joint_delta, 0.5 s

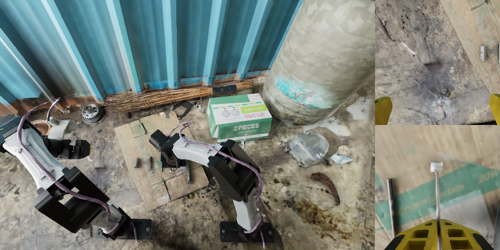R joints 51 114 77 -44 8 47, 265 62 27, 20 2 -98, 6 -100 -1, 3. L joints 52 87 84 -81 23 49, 220 408 212, 37 -16 -91, 0 -98 17, 94. Camera -92 15 855, 57 -1 -82, 2 -100 3

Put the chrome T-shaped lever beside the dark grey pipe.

R506504484515512501497 L500500500500500500501
